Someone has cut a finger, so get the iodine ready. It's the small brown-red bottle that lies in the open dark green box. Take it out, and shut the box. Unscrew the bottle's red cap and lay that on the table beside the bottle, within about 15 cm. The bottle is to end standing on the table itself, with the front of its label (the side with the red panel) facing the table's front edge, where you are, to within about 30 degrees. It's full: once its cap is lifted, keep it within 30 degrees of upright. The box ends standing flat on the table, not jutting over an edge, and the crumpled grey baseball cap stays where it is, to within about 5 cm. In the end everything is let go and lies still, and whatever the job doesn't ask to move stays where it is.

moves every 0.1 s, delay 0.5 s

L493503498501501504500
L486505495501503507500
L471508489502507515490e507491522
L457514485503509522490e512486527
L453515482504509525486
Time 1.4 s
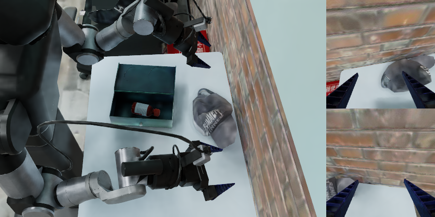C557 R551711336594526521522502402104e422706315 L548709443582557492491499400104e436701450

L451516477504509527491
L453515473504508529487e531460541
L454516471503506530491e535444553
L450520479508504531487
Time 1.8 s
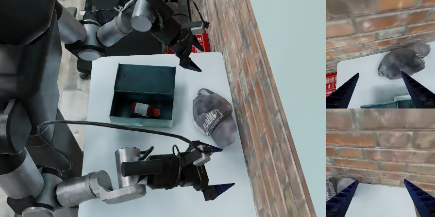C557 R551711336594526521522502402104e422706315 L538714440570570488485499401098e439699455

L451519476509502529491
L451518478512500525488
L450518482515498522491
L454520485516498519489e525479477
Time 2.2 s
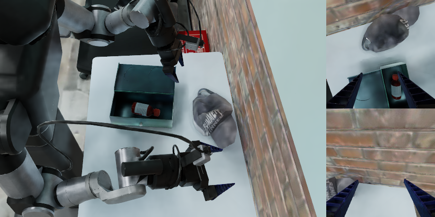C557 R551711336594526521522502402104e422706315 L518720428535592484475493403081e449689463

L458522487515498517493e520489472
L476524494509498509500
L492525500503499503500
L499519502
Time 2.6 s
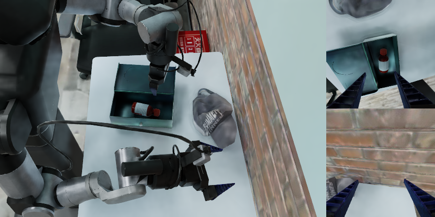C557 R551711336594526521522502402104e422706315 L497728418496600497477496403066e462672467

L498513501e505490501
L499506500e506487502
L502501503
hold
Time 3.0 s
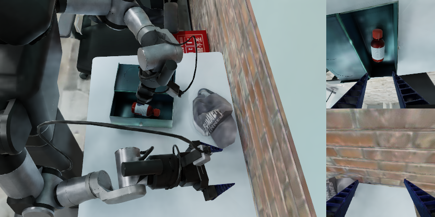C557 R551711336594526521522502402104e422706315 L484737414477597512479507402058e469668459

hold
hold
hold
L500510503499502500500
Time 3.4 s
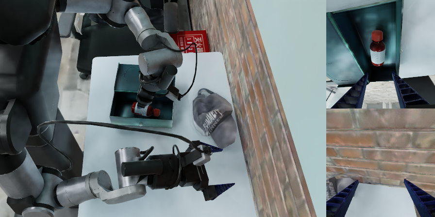C557 R551711336594526521522502402104e422706315 L483742414476596512480507402058e469667460

L499519506498503500500
L497527508498502501500
L498528506e499501501
L499525504e501499499
L501518505
L500515502
L499513501
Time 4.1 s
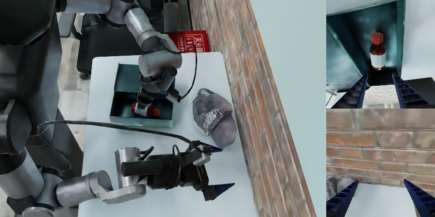C557 R551711336594526521522502402104e422706315 L483746415477597511477505403058e468668460

L499511501
L499509501
L499509501
L499507500
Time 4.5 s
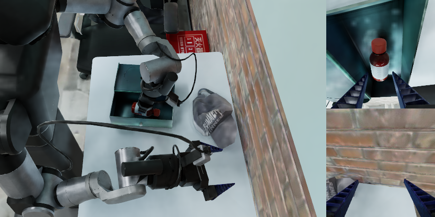C557 R551711336594526521522502402104e422706315 L483755417477597510477504403058e468669460

L499506500
L499507500
L499506501
L499503501500500501460
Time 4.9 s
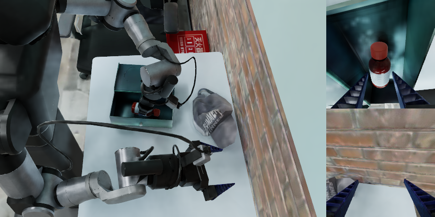C557 R551711336594526521522502402104e422706315 L483759417477597510477505403058e467671459

L499501500500500500460
L499501500500500500460
L499501500499501500460
L499500500500501500460
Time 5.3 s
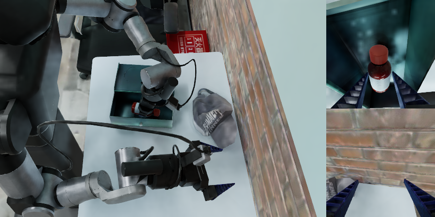C557 R551711336594526521522502402104e422706315 L483762417477597510477505403058e467672458

Le502496500
hold
hold
hold
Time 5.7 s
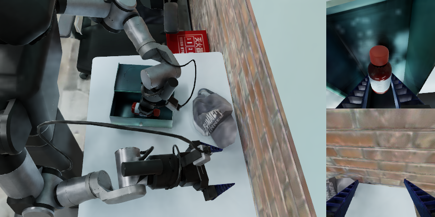C557 R551711336594526521522502402104e422706315 L483762417476597510477504403046e467672458

hold
L500492500
L500483500
R497501499501500503500e503497485 L502463498
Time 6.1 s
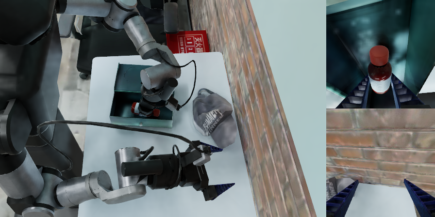C557 R551711336594526521522502402104e422706315 L483762417477597510476505403046e467671458

R493501499502501507500e505495479 L503448496
R486501498502501514494 L507452477494504490490
R480501498503501519494 L509463459490507481490
R478498495504502521492 L506479444486511475490
R478499495505503523495e532487479 L508490439484513471490
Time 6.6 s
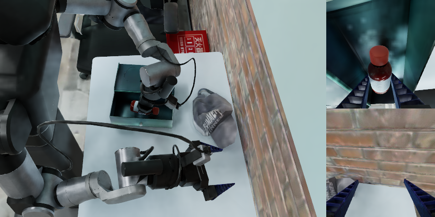C557 R550711336594527521521503402104e423706315 L482757417476596511476505403046e468669460

R477499495505504523492e533484480 L503497437483513472490
R475501494504504522494 L501500436483513474490
R472502496505507522490 L501502437482513474490
R471504496504510522493 L500503438482513475490
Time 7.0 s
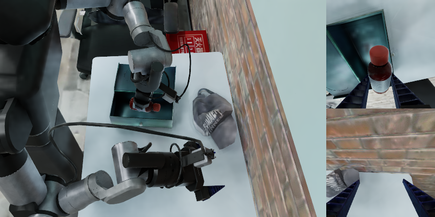C557 R543713335585548521518512402097e428703308 L485741406495600503472501404046e469663463

R469506499502513520490e519485486 L498504441482512475490
R467508501501515518493e515470456 L499503443482511475490e471543489
R464511500499515517489 L499506447483510475490e465544488
R464512500498516517492 L500506449483509475490
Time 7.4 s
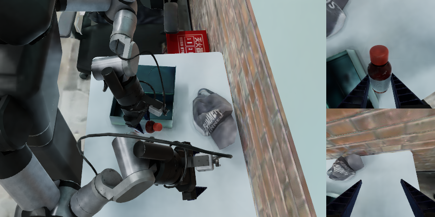C557 R531715333566572521505524403087e440698302 L490739380535590476454494411046e467669461

R463513504498516517489e519463472 L499516456485508478490
R464513504497516517492e519466481 L500525462488507480490
R465514506498516518489 L500534480495504489490
R466515507498516518492 L500539494499501497490e479515483
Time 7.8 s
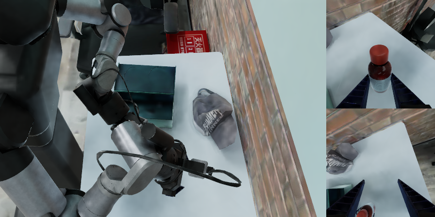C557 R518717333545588513476526406074e448690294 L492738355560560446437493423046e458684456

R471513507499514515491 L502531501e485509488
R475511505499511512495 L501525501
R483507503499508508500e505490497 L502515501
R490504501499505505500e506488495 L501510500
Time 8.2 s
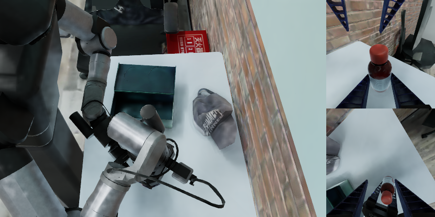C557 R502722335523597503448515416060e455677284 L492742337566526430428498431046e445698448

R497502500 L500505499
L499502498
L499501499
hold
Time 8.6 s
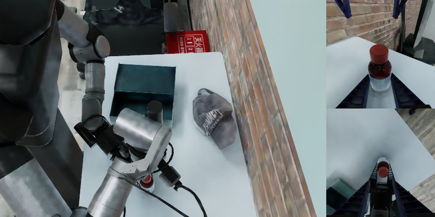C557 R490727339503600500431502428050e458674285 L492753337567524430428499431046e439702443

hold
R501505500
R501510500
R499518500500499501494e500494495
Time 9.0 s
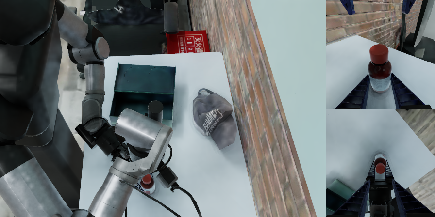C557 R489728339500600499429499430050e459671284 L492755337567524430428499431046e438702442

R498521500500499501494e500491493
R500518497
R500513499
R499511500
R498510500e503491496
R499509500e504488495
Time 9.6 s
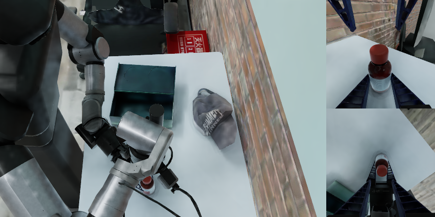C557 R489733339500600500429500430047e459671283 L492755336567524429428499431046e438702442

R501507498
R499507500
R499507500 L500500500500500500514
R498507500 L500500500500500500513
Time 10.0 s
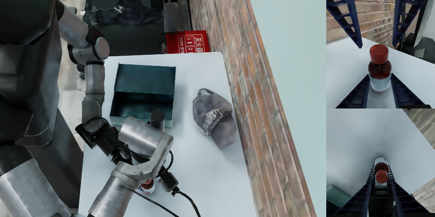C557 R489738339500600499429499429045e459670282 L492755336567524429428499431046e439702442

R499505500500500500460e501496499 L500500500500500500512
R499502500500500500460e502495498 L502498500
R500500499500500500470 L502498500
R500500500500500500472 L501498500
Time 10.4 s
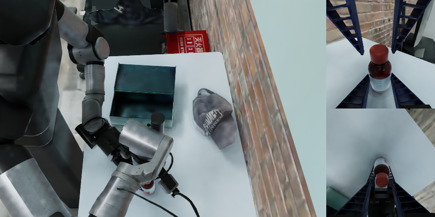C557 R490741339500600499429499430045e460668281 L492755336567524429427499431046e439702442

R500500500500500500472 L501498500
R500500500500500500472 L501498500
R500500500500520500490
R500500500500540500490
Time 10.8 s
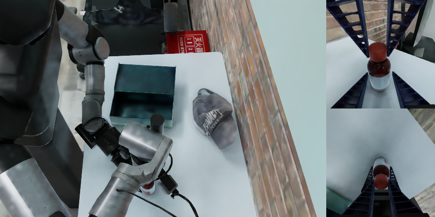C557 R489743339500600499429499430029e460667281 L492756336566525429427499431058e438702442

R499500500500546500490
R499500501501546500490
R499500501501545500490
R499500501500545500490
R499500502500525500490
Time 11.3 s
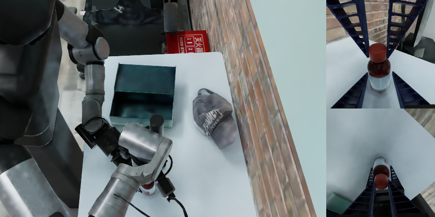C557 R490743339500600499416499446029e459668281 L492755336567524429427499431058e439702442

R499500502501506500490
hold
hold
hold
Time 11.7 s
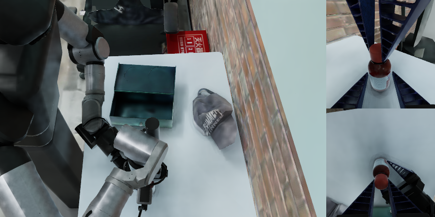C557 R490743339499600499401499513029e455671280 L492755336567524429427499431058e439702442

hold
L500500500500500500460
L500500500500500500460
L500500500500500500460
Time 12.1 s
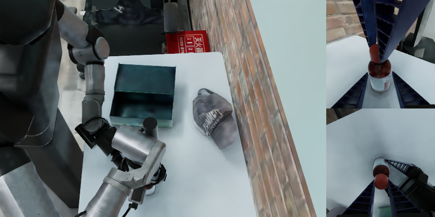C557 R490743339499600499404499527029e454673280 L492755336567524429427499431058e439702442

L500500500500500500460
L500500500500500500460
R500500500500478500490
R500500500500456500490
R500500500499450500490
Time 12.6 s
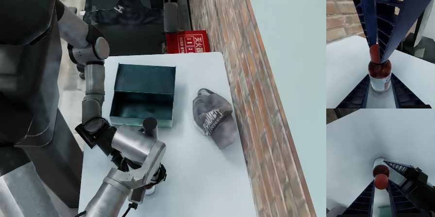C557 R490743339499600500404499527029e454673280 L492755337567524429427499431046e439702442

R500500500499451500490
R500499500500450500490
R500498499500450500490
R501497499500450500490
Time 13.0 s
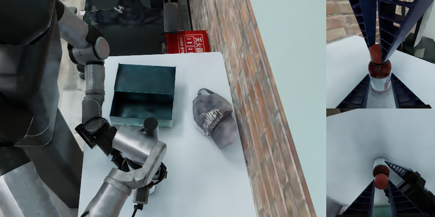C557 R490743339499600500400499504029e455672280 L492755337567524430428499431046e439702442

R501496500499451500490
R501497500499451500490
R501497500499450500490
R501498500500450500490
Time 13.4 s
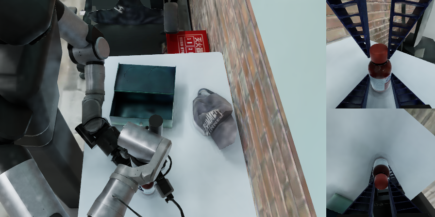C557 R489742339500600499425500434029e459667281 L492755337567524430428499431046e439702442

R501498500500450500490
R501493500500472500490
R501487500500494500490
R501484500
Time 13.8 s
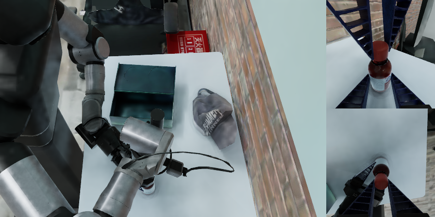C557 R489741338501600499490499401029e464663283 L492755337567524430428499431046e439702442

R501484500
R501491499
R502497499e502493500
Re502495500
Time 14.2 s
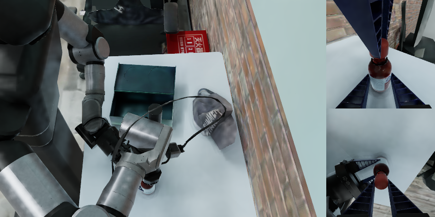C557 R489739338500600500541500409029e466660284 L492755337567524430428499431046e439702442

hold
hold
hold
hold
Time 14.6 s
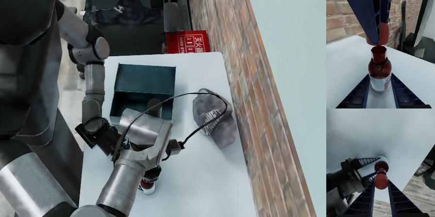C557 R489735338500600500541500409029e467658283 L492755337567524430428499431046e439702442

hold
R504500496499504500490 L500500500500500500521
R509500493499509500490 L500500500500500500521
R518499486500520500490 L497499502500500500518
R526499481501528499490 L495497505
R530503477500532499490 L489484512
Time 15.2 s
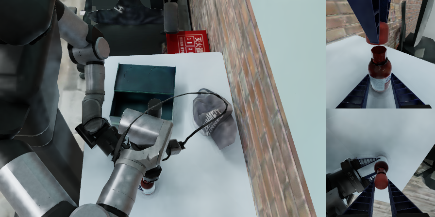C557 R489735338500600500541500409029e467657283 L492755337567524430428499431046e439702442

R530506477500533500490 L484471517
R525522481500528500490 L487456521501500503500
R520536486501521500490 L492449524503500506500
R507546493501511501490 L508466537507498512500
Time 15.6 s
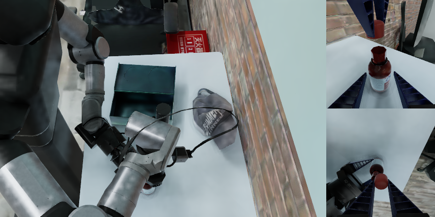C557 R495734334501600499522499402029e466657282 L492755337567524429427499431065e438701444

R501549496500504501490 L518490550512497519500
R497544500 L526501558515496520500
R498537500 L526500556515496520500e532449527
R499526500 L524500558515495520500e525449523
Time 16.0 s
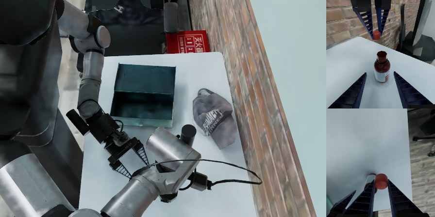C557 R506740326502600499480499402029e465658282 L487743345566529431428500431065e440697456

R497519500 L523497559514493519500
R499511500 L520495561514492518500
R499508501 L518494563513491517500
R500504501500500500518 L513491564512490516500
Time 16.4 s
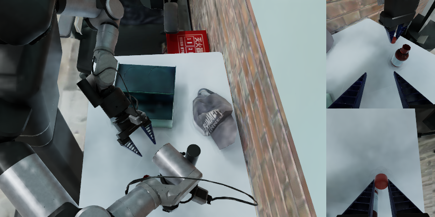C557 R508758325501600499474500403029e465666286 L493742366556559442432493427065e453681470

R499502501500500500518 L510489565511489516500
R499494501500500500516 L507488565511488515500e492475515
R498487501 L506487566511486515500e490483513
R500470501 L503486564509486515505
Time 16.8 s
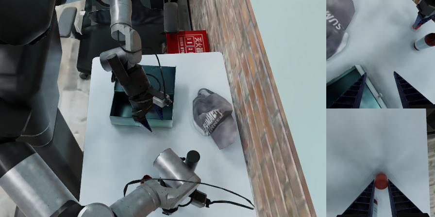C557 R507764324501600499474499404029e464669288 L500742391539584462443489419065e461660477

R501457502 L504485565509486515505
R503450503 L500491563499487513500
R502449503e501483491 L498496562488487510500
R502455503e501487493 L493506558479487506500
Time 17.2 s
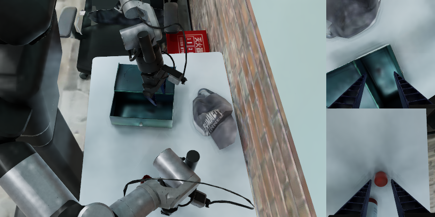C557 R507764324500600499473499404046e464669287 L502738417521596481458491409065e460646483

R502463503 L492510548472488502500
R501476502 L491511540475489501500
R502484501 L494510534481490501500
R500493501 L496506521487494501500
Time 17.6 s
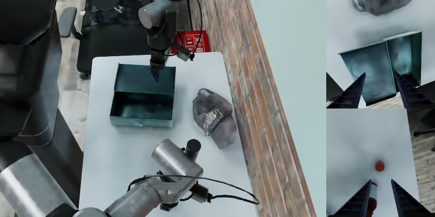C557 R507747324500600498473498404046e465662283 L501734442502599485476486404070e455641489

R501497501 L497505514492496501500e495517500
L499501505496498500500e497511500
Re501495499 L500501503
Re501495499
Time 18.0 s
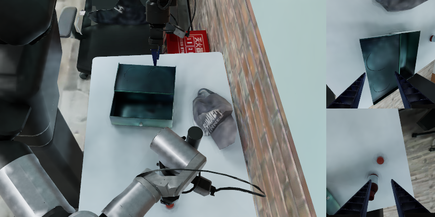C557 R507734324500600499473499404046e465657281 L498737459503587451489452413070e442644497

hold
hold
hold
L499503497
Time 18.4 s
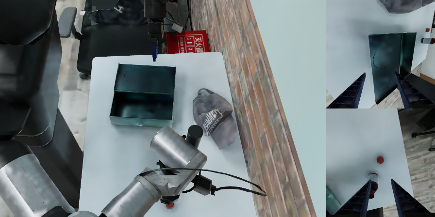C557 R507733325500600499473499404046e465657281 L497738464505582443493443418070e440650498

L499507494
L498516487
L497523483
L496522480
L497518479
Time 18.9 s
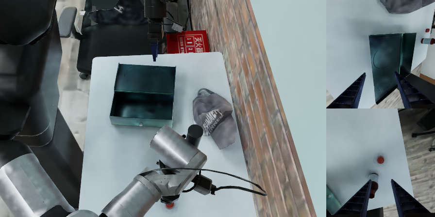C557 R507733325501600499474499404046e466656281 L497738464505582443493443418070e440650498

L497496483504500500492
L496477487507500500492
L500460484510502498478
L498456478512502499482
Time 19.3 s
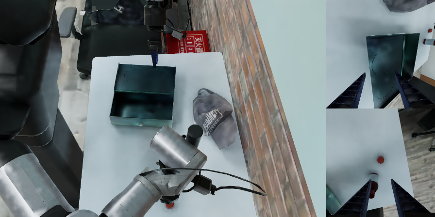C557 R507733325501600499474499404046e466656281 L497745459505582443493443418070e440652497

L497459468515502498479
L496466462519502498487
L494474453521503498487
L495480450523503497493e546507470
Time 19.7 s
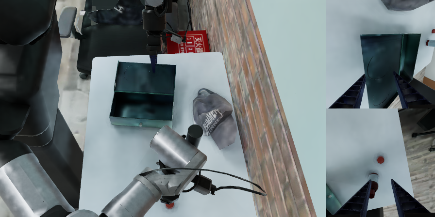C557 R507733325501600499474499404046e466655281 L496742454505586450495450413059e440648498

L493493450526504498504e559518453
L496502450527503498500
L496515455524502498518
L497523460520502498514
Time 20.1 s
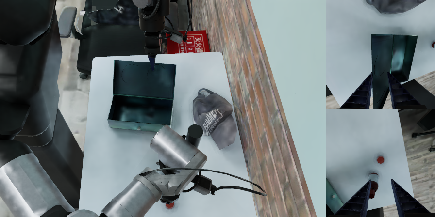C557 R507733325501600499474499404046e466655281 L496727442507596474496474403034e445637495

L497532472516501499530
L499537479512500499523
L499535489508499500527
L499531495506499500516e502511474
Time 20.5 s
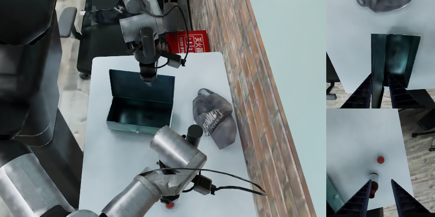C557 R507733325501600499474499404046e466655281 L494726422510599511493511401038e467644475

L500526498504499500514e501506481
L500520499503500500507
L500514499502500500505
L499511499
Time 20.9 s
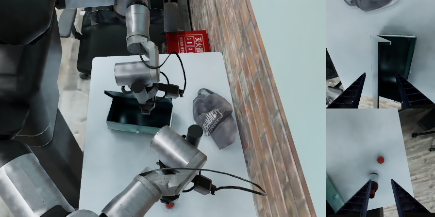C557 R507733325501600499474499404046e466655281 L493738410512595530492531405073e477652450

L498508499
L500500500
L500500500500500500500
L500496501
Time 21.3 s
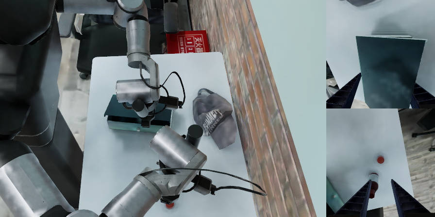C557 R507733325501600499474499404046e466655281 L493748408512593535493536407090e477656442

L500496502
L500497501
hold
hold
